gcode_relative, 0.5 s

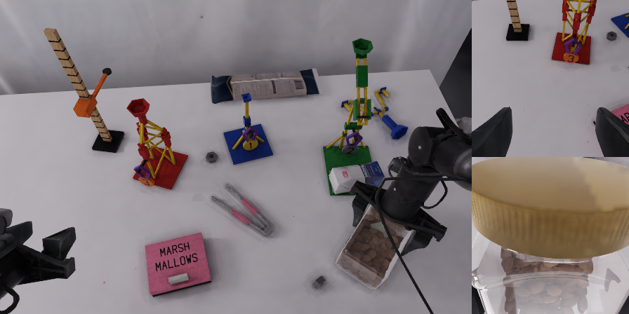R 269 -246 61, -18 15 -97, -64 -77 0, 84. L 233 294 213, 78 -15 -61, -19 -98 0, 60. Camera 3 5 707, 58 1 -82, -4 -100 -4

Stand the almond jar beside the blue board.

T1 G91 G1 X7.7 Y1.7 Z43.6 A-7.2 B-12.0 C1.4 S70.2
T2 G91 G1 X0.0 Y0.0 Z0.0 A0.0 B0.0 C0.0 S60.5
